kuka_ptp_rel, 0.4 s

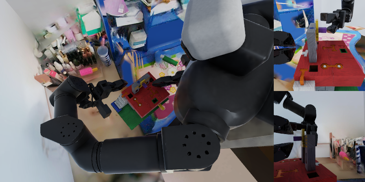R joints 37 -47 43 -120 -96 -18 33, 205 -34 181, 74 67 1, 1 0 -100, 19. L joints -80 34 -109 -68 -64 -62 35, 339 32 158, -40 -77 -50, 18 47 -86, 0. Camera 111 304 1000, 17 -30 -94, -86 -51 0

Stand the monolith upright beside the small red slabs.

R: GRIP(19.0)
L: PTP_REL {A1 7.71, A2 18.01, A3 2.91, A4 -17.59, A5 8.16, A6 17.67, A7 -10.58}
